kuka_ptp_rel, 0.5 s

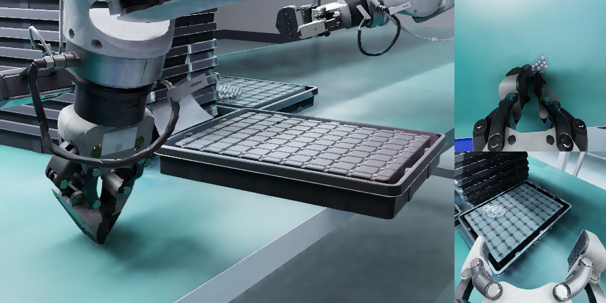R joints -134 -77 114 -106 -81 -31 -21, 260 -342 123, 93 26 -24, 27 -96 2, 121. L joints 62 -59 -58 -75 56 -23 -60, 440 263 12, 22 -19 -96, -65 -76 0, 4. Camera 288 767 233, 6 -96 -29, -100 -7 0

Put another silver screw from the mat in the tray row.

L: PTP_REL {A1 2.09, A2 3.48, A3 -2.53, A4 -8.01, A5 -4.06, A6 1.69, A7 -5.37}
L: GRIP(1.9)
